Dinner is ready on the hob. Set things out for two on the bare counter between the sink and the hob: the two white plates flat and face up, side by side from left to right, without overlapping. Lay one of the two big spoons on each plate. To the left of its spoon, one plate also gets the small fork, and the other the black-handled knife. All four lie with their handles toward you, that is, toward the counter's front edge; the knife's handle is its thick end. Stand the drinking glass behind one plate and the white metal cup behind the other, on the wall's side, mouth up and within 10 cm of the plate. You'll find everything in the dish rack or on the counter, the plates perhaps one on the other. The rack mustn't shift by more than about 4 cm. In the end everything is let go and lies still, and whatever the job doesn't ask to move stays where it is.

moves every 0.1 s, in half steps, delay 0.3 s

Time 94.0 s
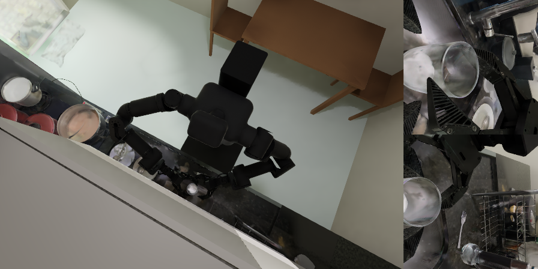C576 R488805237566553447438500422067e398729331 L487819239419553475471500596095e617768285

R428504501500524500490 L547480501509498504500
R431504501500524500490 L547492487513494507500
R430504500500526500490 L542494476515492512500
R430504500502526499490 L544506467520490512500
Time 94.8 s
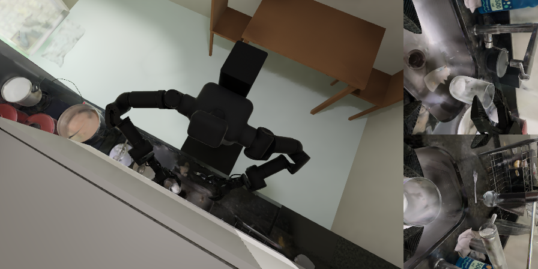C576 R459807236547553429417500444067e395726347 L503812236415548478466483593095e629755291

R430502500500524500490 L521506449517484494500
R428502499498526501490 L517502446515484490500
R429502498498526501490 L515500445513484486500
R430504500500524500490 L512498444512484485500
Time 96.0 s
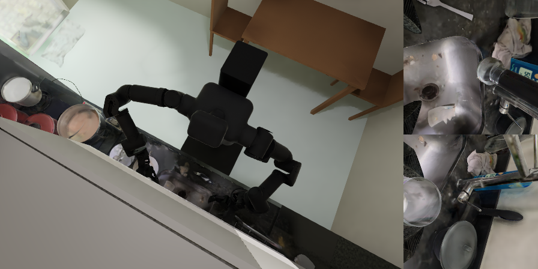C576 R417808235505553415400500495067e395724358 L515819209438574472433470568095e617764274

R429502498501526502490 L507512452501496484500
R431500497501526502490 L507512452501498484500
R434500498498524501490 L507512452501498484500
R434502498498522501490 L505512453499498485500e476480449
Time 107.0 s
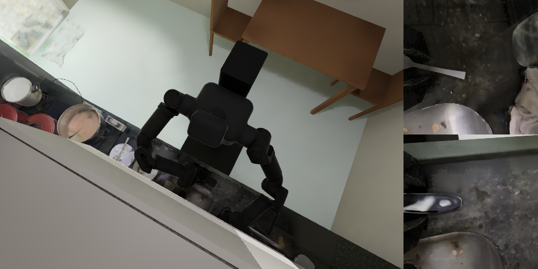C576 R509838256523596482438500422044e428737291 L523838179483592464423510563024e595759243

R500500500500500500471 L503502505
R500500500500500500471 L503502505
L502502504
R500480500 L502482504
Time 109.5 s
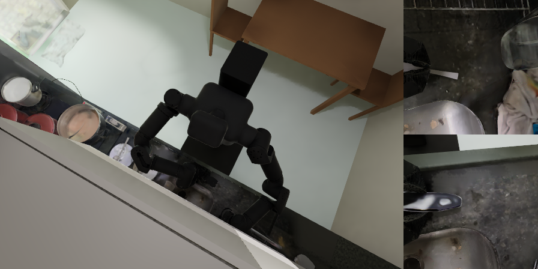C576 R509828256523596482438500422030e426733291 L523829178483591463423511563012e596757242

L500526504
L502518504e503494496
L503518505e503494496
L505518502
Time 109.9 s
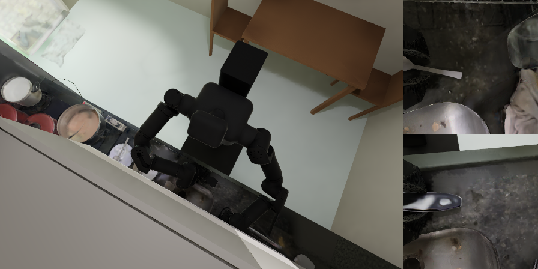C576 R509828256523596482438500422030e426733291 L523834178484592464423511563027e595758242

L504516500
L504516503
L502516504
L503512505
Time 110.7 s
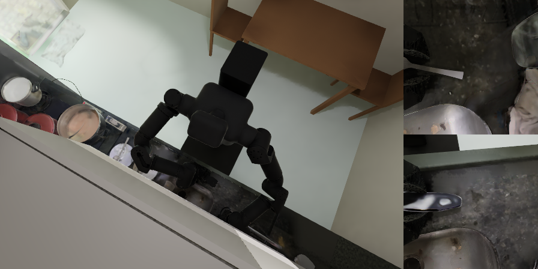C576 R509828256523596482438500422030e426733291 L523838178484592464423511563028e595758242

L503508505
L503508505
L503508505
L504508507
L504508507
L503508505
L504508507
L504508507
L503504505504500498472
L502500504504500498472
L506500499501500497480
L508500503
L506500504
L505500502
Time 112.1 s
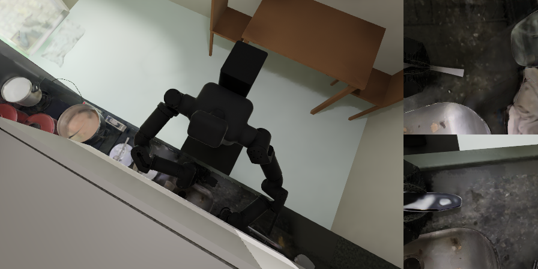C576 R509828256523596482438500422030e426733291 L522838178484592464423510563002e594758242

L505500502
L504500503
hold
hold
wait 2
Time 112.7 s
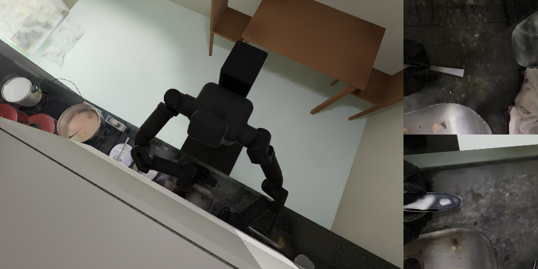C576 R509828256523596482438500422030e426733291 L523838179484592465423511563000e594757242

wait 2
L502488499510504497524
L503476501522510495524
L498480492522510495520
L495488485521510496508
L495502491514508497500e470460464
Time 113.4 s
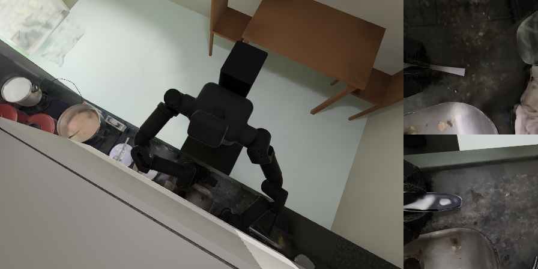C576 R509828256523596482438500422030e426733291 L524838180485595471425508566010e593756240

L495504487506502499500e487468475
L502510490
L500508491502502499500
L497506495
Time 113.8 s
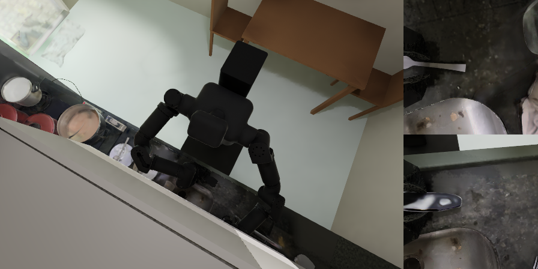C576 R509828256523596482438500422030e426733291 L524837180486598486429500571023e586750233

L496504493
L495504496
L496504497e500490496
L496504497e502490495
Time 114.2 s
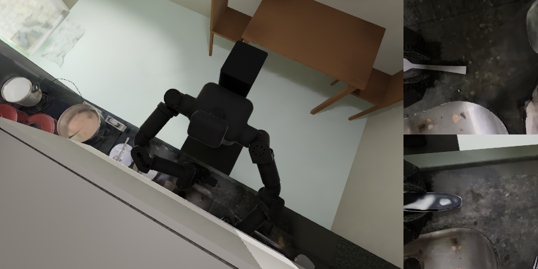C576 R509828256523596482438500422030e426733291 L525839180487598488430499572024e585748231

hold
hold
hold
hold
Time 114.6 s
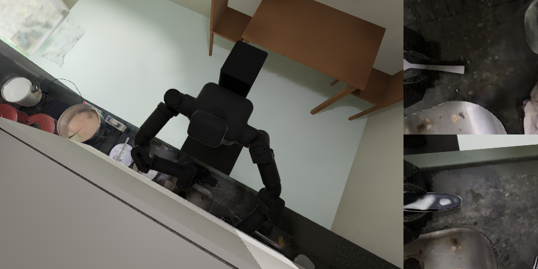C576 R509828256523596482438500422030e426733291 L524839179486598487430499572024e585747231

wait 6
L500504500499498498475
L500504500499498498475
L498504501500500500483
L498500501501500502492
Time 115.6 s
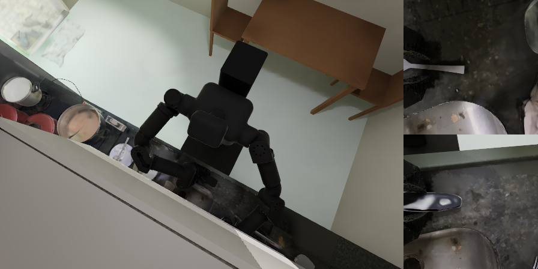C576 R509828256523596482438500422030e426733291 L524839179487598487430500571021e585746231

L501500502500500500492
L501500502500500500492
hold
hold
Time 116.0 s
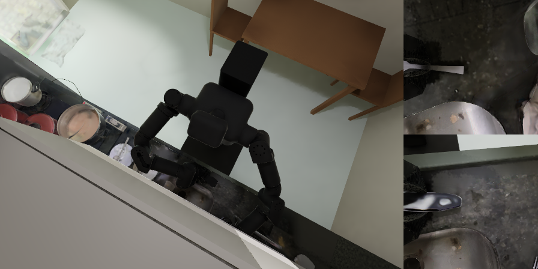C576 R509828256523596482438500422030e426732291 L524839179487598487430500571009e585746231

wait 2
R474498506500488500490 L499476503
R448498513500474500490 L500450504498502501492
R430500513499470503490 L498442514495510507492
R429500516499472503490 L502446530492514511492
R430498518501472502490 L508466552490520512492e585472522
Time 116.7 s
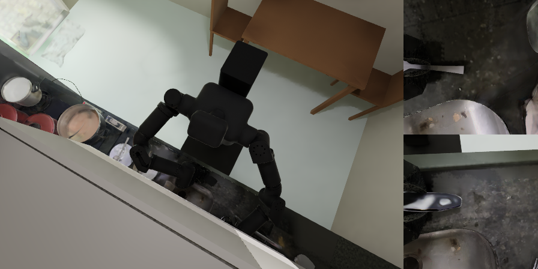C576 R506828257525595483443500418030e424731292 L525836181487598488430500571009e587746231

R429498516500472500490 L507480562488524515492e591468530
R429498514500470500490 L505492572490528512492
R429500518501470502490 L498496575493530508492
R428498517501472502490 L486496574494530505492
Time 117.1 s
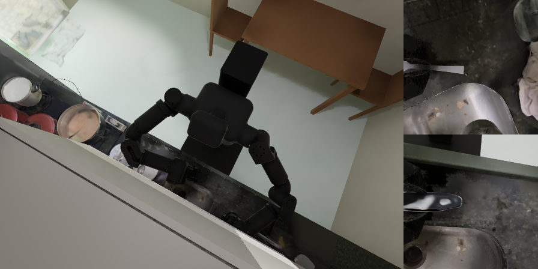C576 R493828260528595489463500407030e415723297 L525827187478596484438499579009e599742234

R429498518501472502490 L480496571496530505492
R428500517501472502490 L473498570496532502492
R429500516501472502490 L471500566497532499492
R426500513499472503490 L467500568499534498492
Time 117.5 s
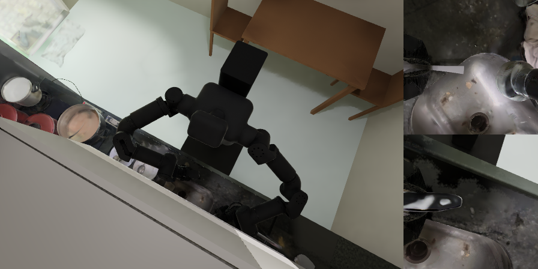C576 R480828263530595495485500401030e408714304 L524826202469594485456500590009e610738238

R427500515501472502490 L461498565497534499492
R427500515501472502490 L459498561497534499492
R426500513501474502490 L458498562499534498492
R427500515501474502490 L457498560498534496492
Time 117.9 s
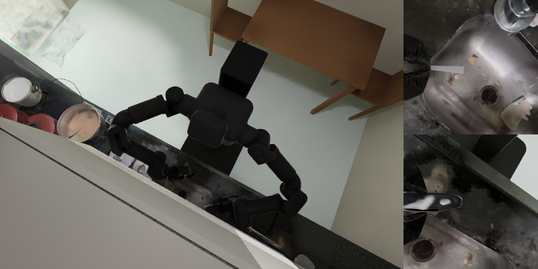C576 R467827267530595502508500400030e404708311 L519827216468594491478502598009e610739238

R427502515500472500490 L457498560498534496492
R427502515500472500490 L457498560498534496492
R426502513501472502490 L457500560497534495492
R429500514501472502490 L455500561497534495492
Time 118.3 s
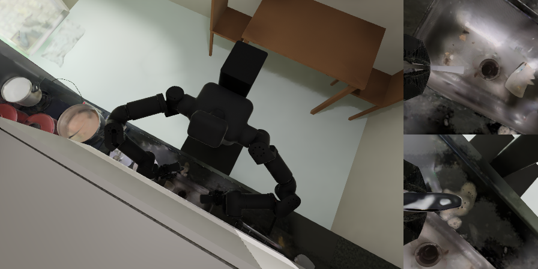C576 R454827270529595508530500405030e401705316 L512828229469595498502503600009e603742236

R429500514499472503490 L454498559498536496492
R429500514501472502490 L456498558498534496492e432486472
R429500514501472502490 L458500558497534495492
R429502514501472502490 L457500553497534495492
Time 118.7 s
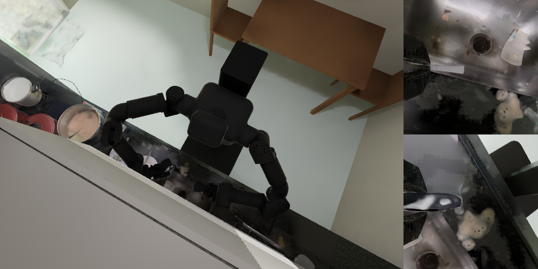C576 R441827273526595514550499414030e400704318 L505829241474596504526503597009e592744232

R434502516500472500490 L457502553497534495492
R435504513500472500490 L459504552497532495492
R441506512501476502490 L464504548497528495492
R463506507501486502490 L475502526496518497492e445474490
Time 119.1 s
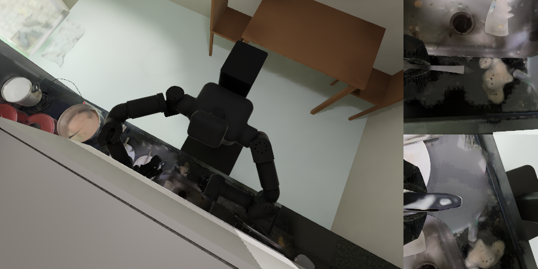C576 R427827277522596520568499427030e400705318 L497829254479597510548501588009e577743227

R474510506500488500490 L480508519497514499492e455472491
R474514506500486500490 L480512514497514499492
R474514506503488501490 L480512519497514499492
R484510504502492499490 L484506513497510499492
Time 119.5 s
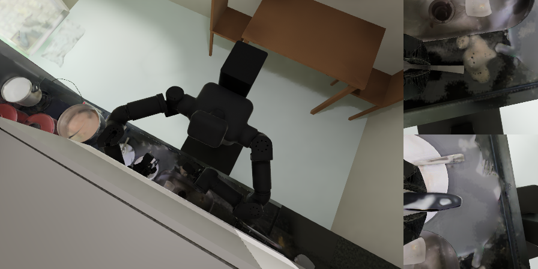C576 R417827279518596522578500438030e401706316 L491831264485598513562500578009e564741226

R492514502 L488510506
R496516502 L491512500
R499516503 L494514501e487486497
R499514503500498500490 L495514503500502500492e487484496
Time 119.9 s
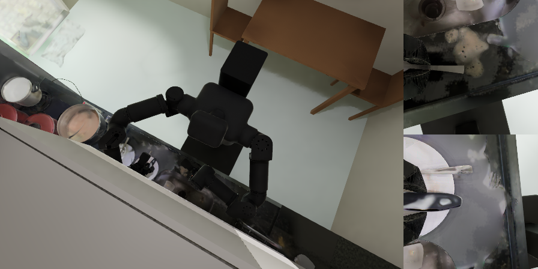C576 R412830280517596524582500443030e402709314 L489833267487598513568500573009e558739226

R499514503 L493512495
R500514500 L494512496
R500512500 L494508501
R500506500 L496504502
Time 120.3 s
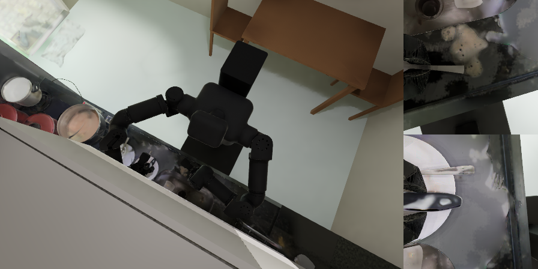C576 R411832280517596524583500444030e402711313 L488836268487598513569499573009e555738226

L496500500
L495500498
L495500498
L495498498
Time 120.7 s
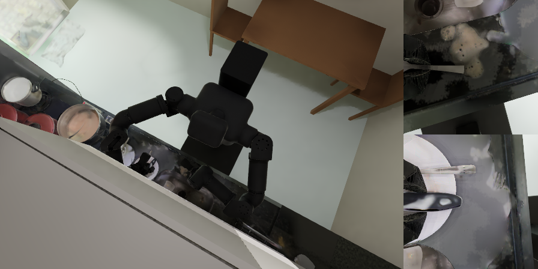C576 R411834280517596524583500444030e403712312 L488838268488598513569499573009e555738226

L496498500
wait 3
R501502502500498500514 L499498498500502500522
R501500502500498500513 L499498498500502500522
R501500502500500500511 L502498499500500500518
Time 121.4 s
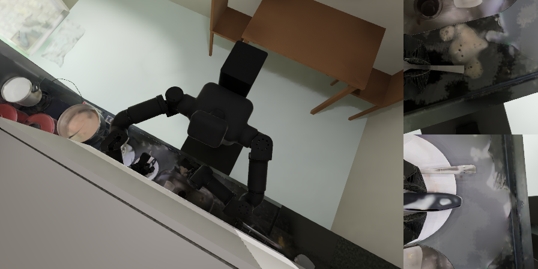C576 R411834280517596524583500444030e403712312 L488838268487598513569500573009e555738226

R500498500500500500505 L501498502500500500507
R500470500 L501482502
R503444501500502500500 L504468503
R518442491498518501500 L502458495e505468488
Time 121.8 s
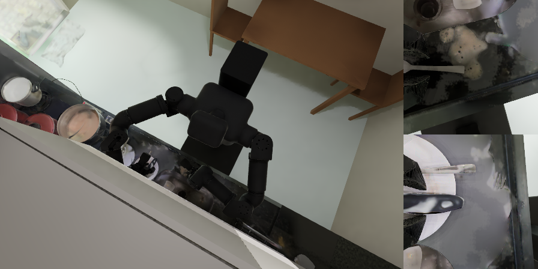C576 R411834280516596524583500445041e403711312 L487837267487598512569500572028e555738226

R529454487499530503500 L504456491501498502500e509464487
R537476490499534503500 L509460482500496504500
R540490486498536501500 L517466480501492506500
R545496491500536500500 L527476477503490505500
